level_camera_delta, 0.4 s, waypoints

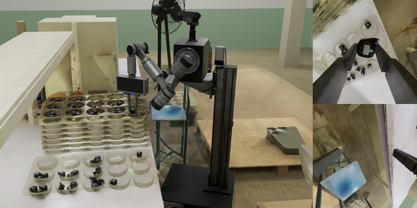R 32 863 2650, -52 84 16, -80 -55 24, 92. L -120 629 1636, 0 100 0, 90 0 -44, 30. Base. Head 59 43. Camera 921, 0 34 94, 100 0 0

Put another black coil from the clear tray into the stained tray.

R500500500 L392473565500504501470 B500500500
